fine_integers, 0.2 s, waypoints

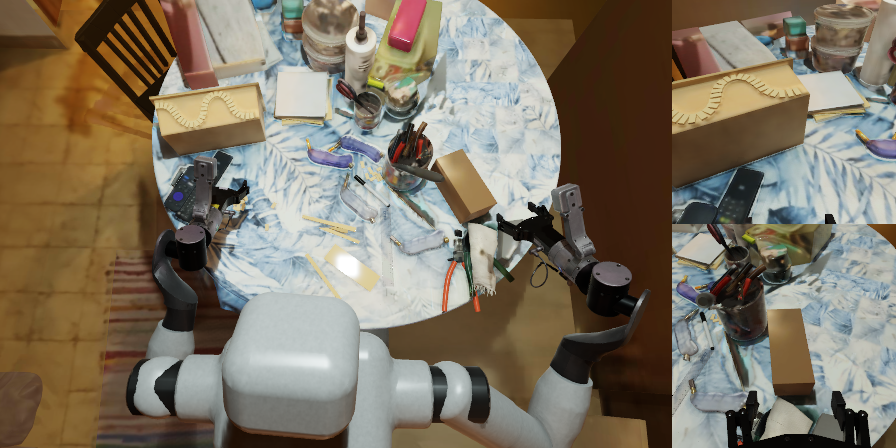R 359 -430 240, 74 32 -60, 38 -93 -3, 71. L 465 230 118, 81 -10 -58, -14 -99 -2, 71. Camera 40 -45 1177, 29 1 -96, 2 -100 0
35899,-43018,24008,-26010,-4900,-12956,7060,46498,23004,11782,27382,-1997,14223,7060

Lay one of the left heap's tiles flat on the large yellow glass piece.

35899,-43018,24008,-26010,-4900,-12956,7060,46282,23403,10941,27678,-3343,12656,1775
